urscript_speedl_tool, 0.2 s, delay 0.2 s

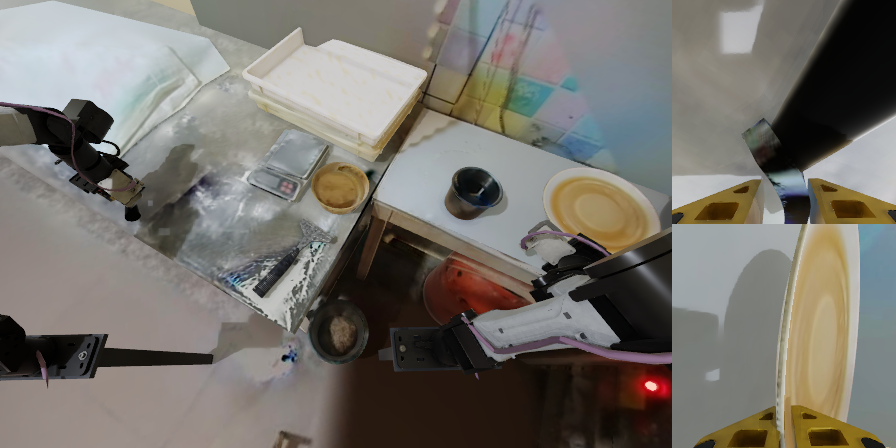R 526 540 234, 57 35 74, 26 -93 25, 3. L -553 582 393, -16 98 8, -48 -1 -88, 20. Camera 615, 0 89 46, 100 0 0

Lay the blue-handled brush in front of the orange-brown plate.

speedl(in_tool([0.000, 0.000, 0.000, 0.00, 0.00, 0.00]), a=5) # right
rq_move(255) # right
speedl(in_tool([0.032, 0.010, -0.001, -0.09, 0.07, -0.73]), a=5) # left
rq_move(255) # left
